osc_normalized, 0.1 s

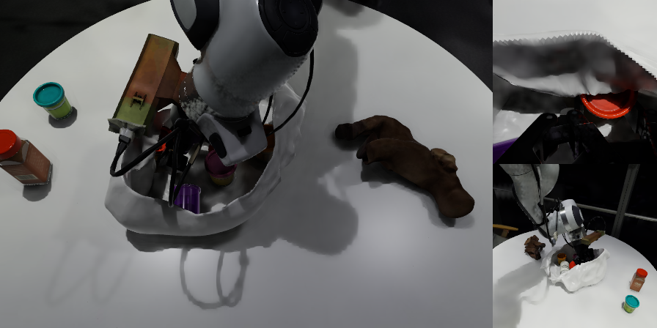R 706 -79 34, -9 -49 -86, -98 18 0, 42. Camera 1008 52 563, -46 0 -89, -1 100 0

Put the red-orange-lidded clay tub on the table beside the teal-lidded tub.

[-0.007, 0.047, -0.001, 0.000, 0.000, 0.000, 0.94]
